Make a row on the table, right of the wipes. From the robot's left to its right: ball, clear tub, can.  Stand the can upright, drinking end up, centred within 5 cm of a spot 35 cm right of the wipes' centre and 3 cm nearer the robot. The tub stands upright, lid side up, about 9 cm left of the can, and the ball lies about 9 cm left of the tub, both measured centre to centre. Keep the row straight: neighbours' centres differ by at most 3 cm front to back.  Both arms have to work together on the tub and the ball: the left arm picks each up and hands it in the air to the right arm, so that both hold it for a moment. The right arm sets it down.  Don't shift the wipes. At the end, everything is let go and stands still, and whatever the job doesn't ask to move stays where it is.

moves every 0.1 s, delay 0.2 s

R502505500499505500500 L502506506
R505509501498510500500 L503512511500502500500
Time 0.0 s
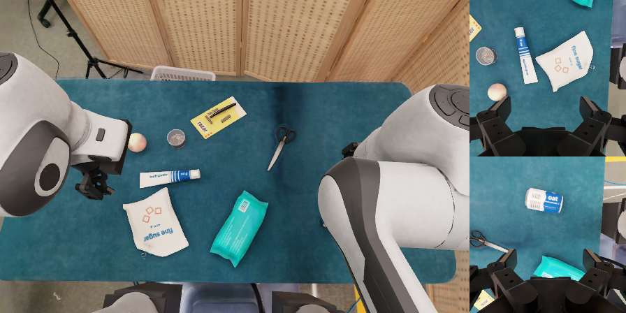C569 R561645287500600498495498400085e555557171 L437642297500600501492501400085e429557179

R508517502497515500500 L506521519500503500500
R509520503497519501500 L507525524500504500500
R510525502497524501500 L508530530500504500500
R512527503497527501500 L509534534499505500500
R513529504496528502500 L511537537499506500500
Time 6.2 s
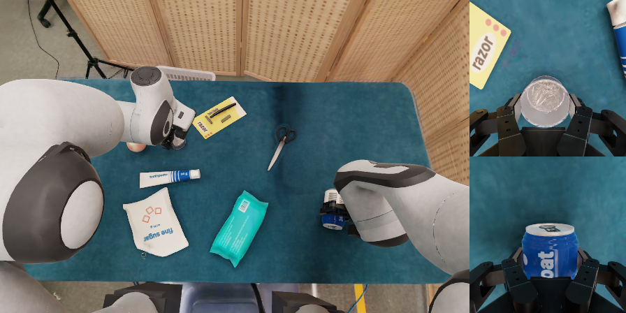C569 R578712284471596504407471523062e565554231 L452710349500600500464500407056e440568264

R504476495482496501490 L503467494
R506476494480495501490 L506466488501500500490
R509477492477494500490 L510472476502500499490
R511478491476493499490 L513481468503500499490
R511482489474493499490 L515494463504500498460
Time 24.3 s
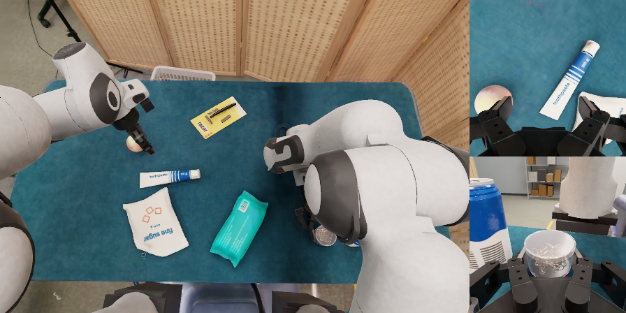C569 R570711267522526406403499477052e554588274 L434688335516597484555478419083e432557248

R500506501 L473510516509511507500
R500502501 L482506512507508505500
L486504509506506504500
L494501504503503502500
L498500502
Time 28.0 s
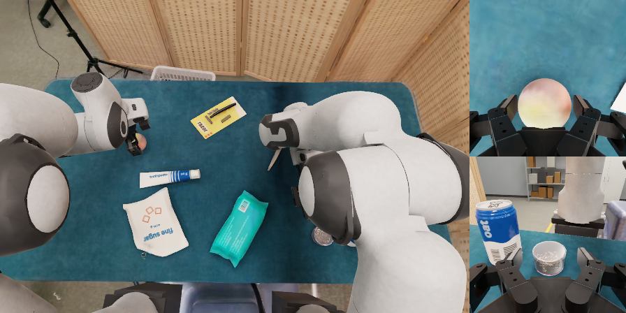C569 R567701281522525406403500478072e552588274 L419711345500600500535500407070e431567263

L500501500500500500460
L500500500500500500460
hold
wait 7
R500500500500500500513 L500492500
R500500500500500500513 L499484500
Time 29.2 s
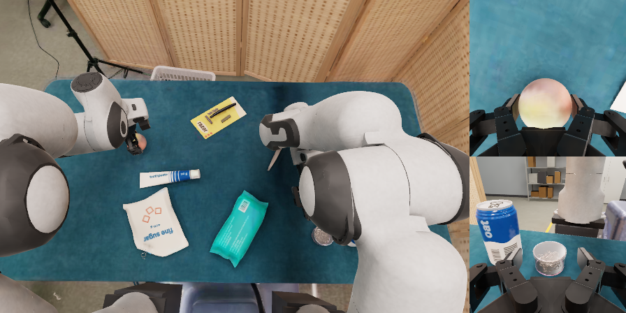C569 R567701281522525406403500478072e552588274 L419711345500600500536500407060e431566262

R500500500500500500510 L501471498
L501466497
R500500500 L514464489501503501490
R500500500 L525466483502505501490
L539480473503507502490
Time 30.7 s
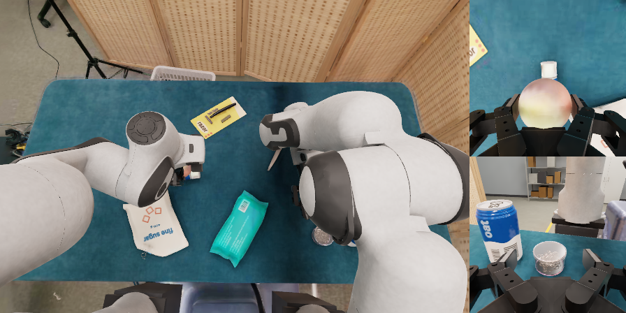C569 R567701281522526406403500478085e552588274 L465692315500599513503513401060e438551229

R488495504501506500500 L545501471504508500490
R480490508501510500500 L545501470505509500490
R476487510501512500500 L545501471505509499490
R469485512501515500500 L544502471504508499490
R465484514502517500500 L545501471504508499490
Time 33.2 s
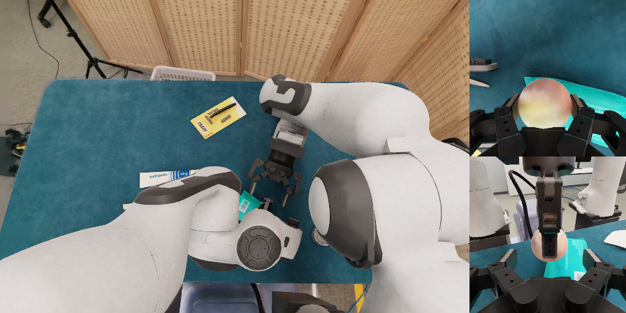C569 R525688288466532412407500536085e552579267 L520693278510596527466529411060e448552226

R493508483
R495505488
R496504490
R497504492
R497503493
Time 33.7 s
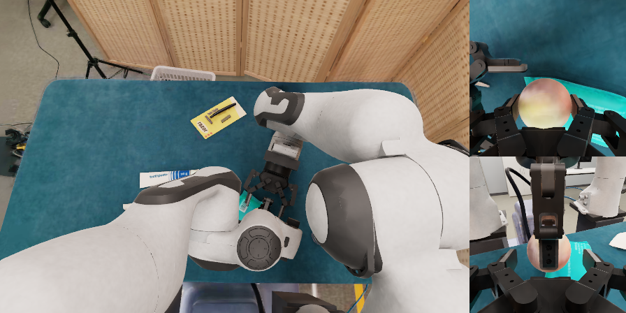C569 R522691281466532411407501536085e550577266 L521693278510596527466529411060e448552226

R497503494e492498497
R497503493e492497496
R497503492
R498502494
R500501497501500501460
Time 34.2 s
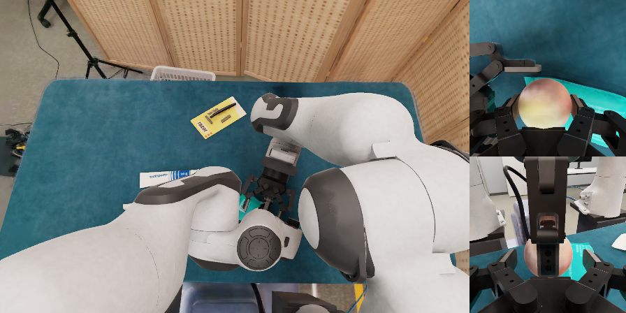C569 R520693278467532411407501536085e548577265 L521693279510596527466529411060e448552226

R500500499501500501460
R500500500500500500460
R500500499500500500460
R499500500500500500460
R499500499500500500460
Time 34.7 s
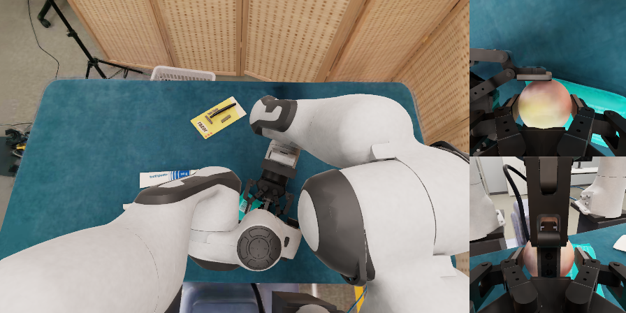C569 R520693277466532411406500535062e548576265 L520693278510596527466529411060e448552226

R499500499500500500460
R499500499500500500460
hold
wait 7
L501499500500500500514
L501499500500500500514
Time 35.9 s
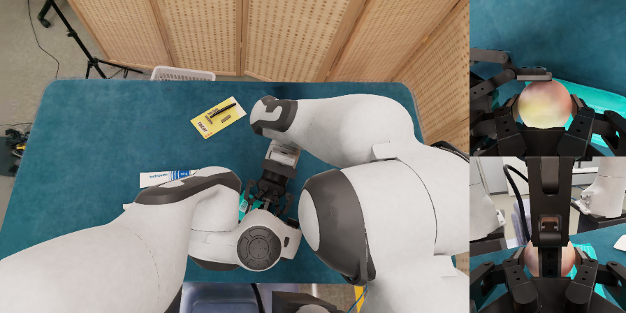C569 R520693277467532411406500535060e548576265 L520694278510596527466529411060e448552226

L501499500500500500514
L499500500500500500508
L496502500
L497501500
L498501500
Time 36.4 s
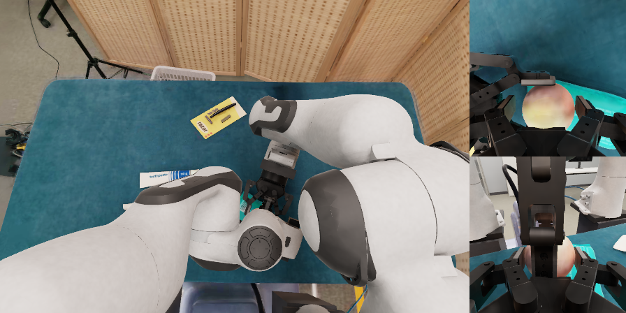C569 R519693276466532411407500535060e548576265 L521693278511596528466530411074e448552225

L498501499
L498501500
L498501500
hold
L497493497
L497485495
L491472493
L486467492499499501500
R506500498502498499490 L470471502495497502500
R512501496504497499490 L457479511493496503500
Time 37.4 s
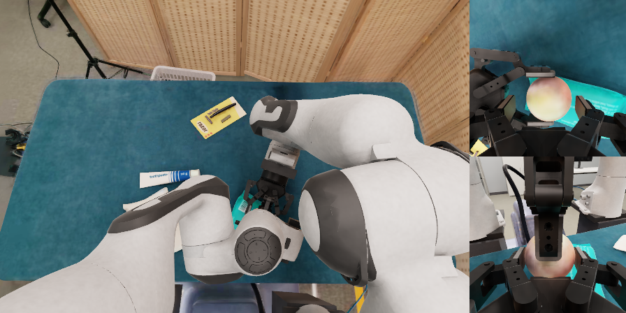C569 R520693276466532411406500535060e548575264 L519685277511595528466530411074e443550216

R520501493508494498490 L449486520491495503500
R525501491509493497490 L449486519492495502500
R531501488511490497490 L451485517492495502506
R536502487512489497490 L450485517492495502506
R539509486514488497490 L451487517491495502507
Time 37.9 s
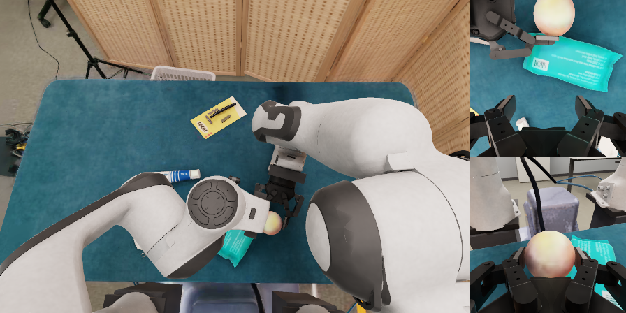C569 R529693274477543413403500526060e549570259 L497675285505599517474517405075e429550202

R539515486514488498490 L454487518492496502500
R526528489510492499490 L462488515493497502500
R513536494505496499490 L468490511495497501500
R503534500 L477493507496498501500
R500525502 L482495506497498501500
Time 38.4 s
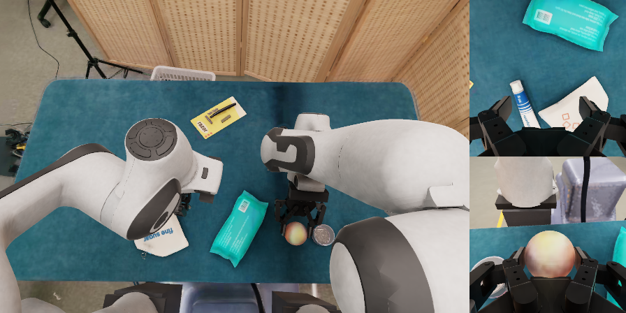C569 R546701268494561421400500508060e551563249 L473668294501600504482504402083e423551199

R499513503 L492498502
R499509502 L498500501
R499508501 L500502499
R499507501
R499504501
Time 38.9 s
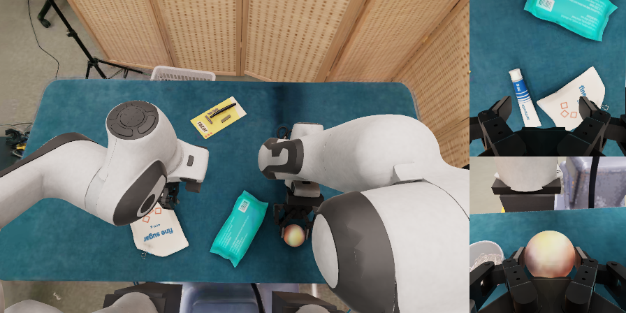C569 R547710268495561421400500506060e549568256 L468667296500600500485500401083e423551199

R499504501
R498504501
R498504501
R499504501
R499504501
R499504501
R498504501
R498504501500501501515
R499504501500501501515
R499504501501501500515
R499503501501500500509
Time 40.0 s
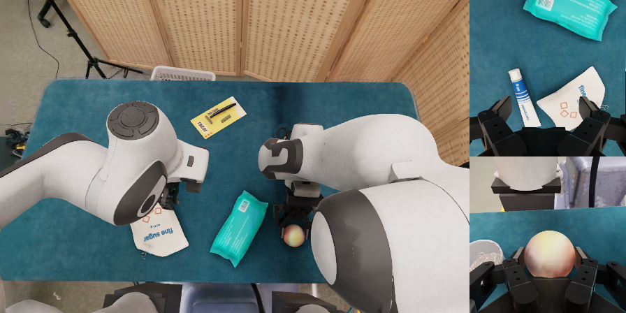C569 R547711268495561421400500507063e549568256 L468667296500600500485500401083e423551199

R498501501
hold
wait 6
R500492503
R500484507
R501473513
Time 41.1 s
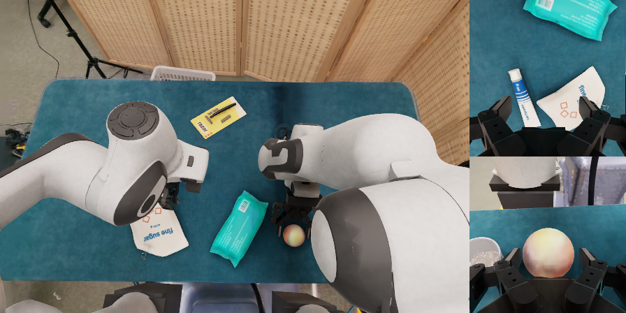C569 R547711268494562421400500507075e549568256 L468667296500600500485500401083e423551199

R503468515
R503463518
R503460519
R502463518
R503470514
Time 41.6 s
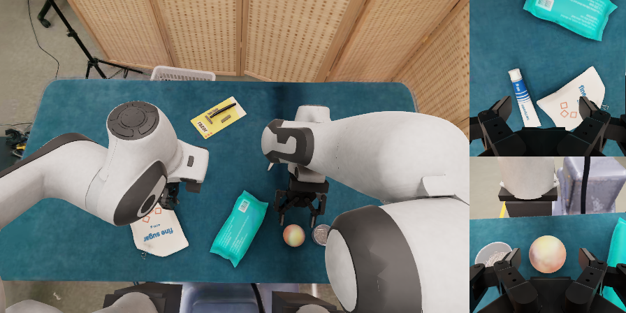C569 R547697276494562422400499507075e551564251 L468667296500600500485500401083e423551199

R502480509
R502484507
R501491503
R502497500
hold
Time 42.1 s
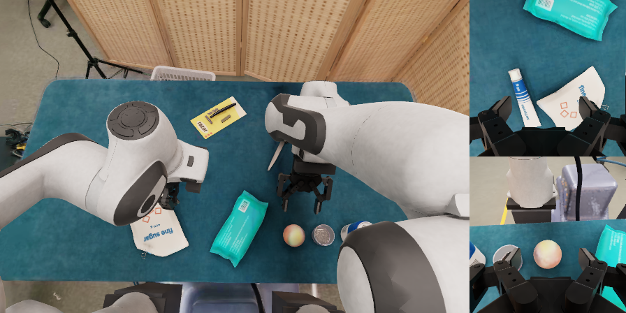C569 R547685282494562422400499507075e552561247 L468667296500600500485500401083e423551199

hold
hold
hold
hold
hold
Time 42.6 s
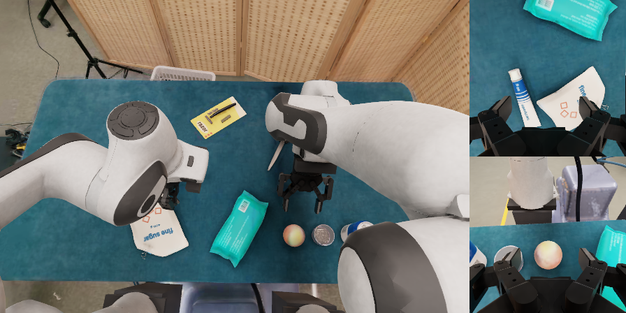C569 R548684282494562421400500507075e552561247 L468667296500600500485500401083e423551199

hold
hold
hold
hold
hold
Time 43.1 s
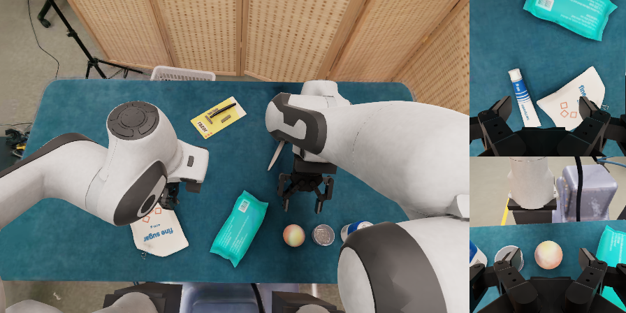C569 R548684282494562421400500507075e552561247 L468667296500600500485500401083e423551199

hold
hold
hold
hold
hold
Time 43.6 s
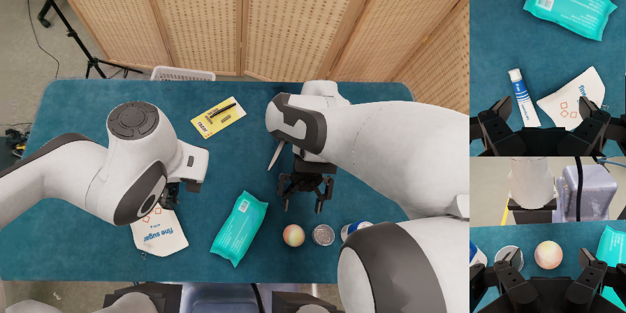C569 R548684282494562421400500507075e552561247 L468667296500600500485500401083e423551199

done
